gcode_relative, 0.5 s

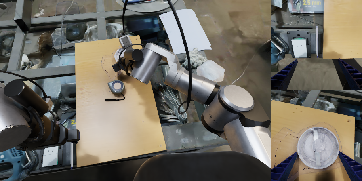R 617 65 19, 65 29 -70, 42 -91 1, 102. L 229 289 101, 0 0 -100, 12 -99 0, 103. Camera 134 45 668, 44 -2 -90, -5 -100 0

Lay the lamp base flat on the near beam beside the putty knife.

T1 G91 G1 X15.7 Y6.0 Z-0.2 A0.3 B0.1 C-0.1 S62.6
T2 G91 G1 X0.0 Y0.0 Z0.0 A0.0 B0.0 C0.0 S103.4
